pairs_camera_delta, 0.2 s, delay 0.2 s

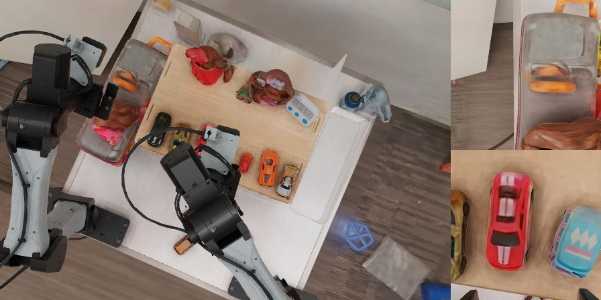R -30 25 1247, -1 -36 93, 97 24 10, 46. L -253 -133 1264, 19 -37 91, 92 39 -4, 98. Camera 1567, 0 -6 -100

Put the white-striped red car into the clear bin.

R: position x=-17 y=-4 z=-5 rotation rx=+1.7 ry=+0.0 rz=+1.4 grip=-1
